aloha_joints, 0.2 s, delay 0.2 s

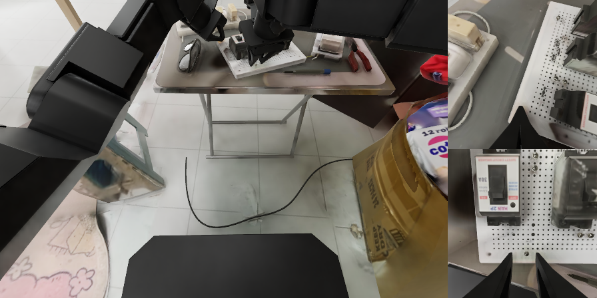R joints -83 21 92 -84 -90 -45 67, 658 -61 35, 25 9 -96, 32 -95 0, 26. L joints 62 -6 -33 45 38 -34 -61, 773 25 27, 40 -52 -76, -80 -60 0, 0. Torso joints 257. Base. Camera 217 23 347, 51 0 -86, -1 -100 -1
[1.075, -0.107, -0.578, 0.786, 0.671, -0.598, -1.059, 0.00, -1.450, 0.361, 1.610, -1.471, -1.565, -0.787, 1.169, 0.26, 0.257, 0.000, 0.000, 0.000]

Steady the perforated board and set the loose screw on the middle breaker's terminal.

[1.076, -0.103, -0.586, 0.766, 0.673, -0.608, -1.070, 0.00, -1.443, 0.361, 1.610, -1.470, -1.565, -0.787, 1.169, 0.26, 0.257, 0.000, 0.000, 0.000]
